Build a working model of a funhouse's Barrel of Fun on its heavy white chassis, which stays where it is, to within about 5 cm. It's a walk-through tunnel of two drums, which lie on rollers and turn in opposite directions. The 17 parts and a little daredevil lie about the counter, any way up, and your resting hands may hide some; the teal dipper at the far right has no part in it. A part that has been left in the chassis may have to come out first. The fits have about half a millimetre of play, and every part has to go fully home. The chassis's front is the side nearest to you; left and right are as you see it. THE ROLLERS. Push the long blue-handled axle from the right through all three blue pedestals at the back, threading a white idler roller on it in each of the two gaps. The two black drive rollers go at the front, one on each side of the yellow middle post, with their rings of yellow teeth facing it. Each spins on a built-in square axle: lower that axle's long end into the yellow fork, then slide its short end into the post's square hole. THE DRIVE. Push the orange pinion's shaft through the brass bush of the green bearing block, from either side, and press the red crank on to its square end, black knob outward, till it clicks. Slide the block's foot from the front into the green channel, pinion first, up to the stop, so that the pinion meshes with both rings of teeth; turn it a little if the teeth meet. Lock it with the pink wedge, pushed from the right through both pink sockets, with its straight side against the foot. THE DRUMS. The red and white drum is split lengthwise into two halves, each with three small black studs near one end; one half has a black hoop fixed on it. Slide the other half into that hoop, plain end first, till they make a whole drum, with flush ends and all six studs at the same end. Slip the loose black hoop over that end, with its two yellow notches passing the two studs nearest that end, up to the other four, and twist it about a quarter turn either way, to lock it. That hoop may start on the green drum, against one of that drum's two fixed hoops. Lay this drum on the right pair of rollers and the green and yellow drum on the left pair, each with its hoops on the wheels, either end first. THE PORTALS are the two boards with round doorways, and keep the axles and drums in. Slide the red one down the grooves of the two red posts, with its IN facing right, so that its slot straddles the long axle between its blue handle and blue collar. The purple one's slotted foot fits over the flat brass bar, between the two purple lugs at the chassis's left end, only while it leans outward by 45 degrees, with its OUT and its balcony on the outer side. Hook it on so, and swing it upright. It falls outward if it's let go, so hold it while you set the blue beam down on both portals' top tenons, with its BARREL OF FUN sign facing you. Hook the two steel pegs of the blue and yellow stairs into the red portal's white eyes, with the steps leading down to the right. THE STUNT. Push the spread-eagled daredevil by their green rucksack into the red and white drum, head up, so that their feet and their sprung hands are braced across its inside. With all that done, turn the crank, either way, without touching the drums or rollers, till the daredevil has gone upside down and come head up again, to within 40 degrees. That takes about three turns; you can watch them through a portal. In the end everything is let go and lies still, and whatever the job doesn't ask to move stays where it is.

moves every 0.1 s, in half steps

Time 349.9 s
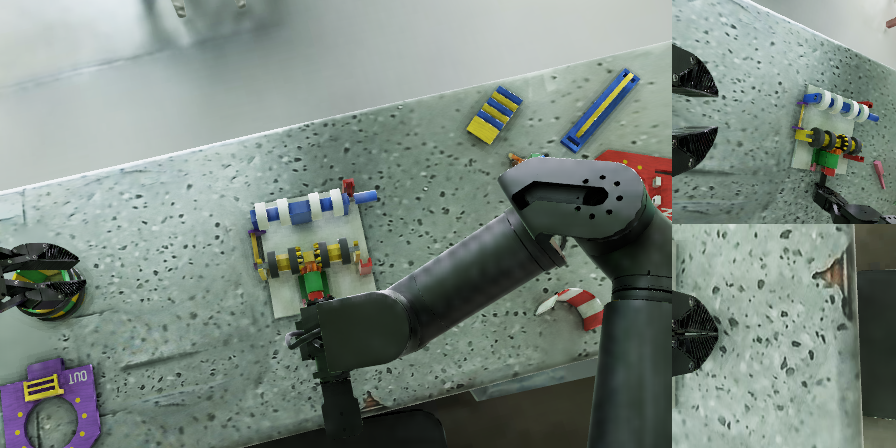C572 R496755285497599516402500480000e570648295 L415706298552582523541500409026e372644199

R500498504
R500498504
R500498504
R500498504
R500490496
R501482486
R502466482
R502456482
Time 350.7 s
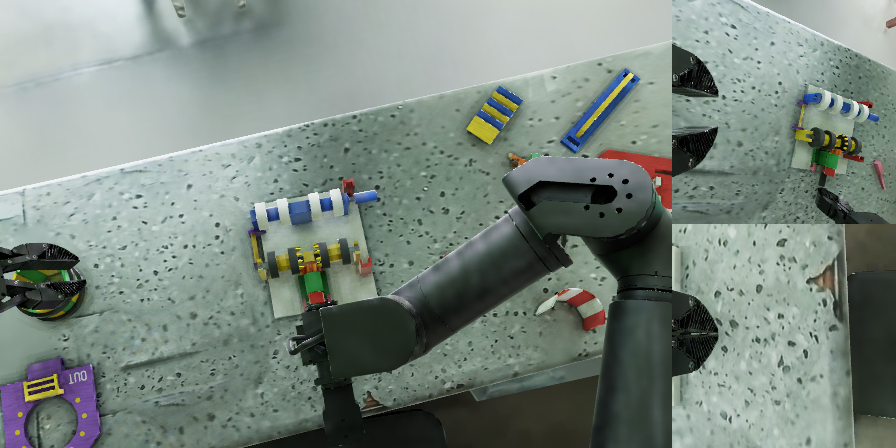C572 R497750283497599517402500481000e571646295 L415706298552582523541500409026e372644199

R502438484
R502426484
R499452492
R496484498
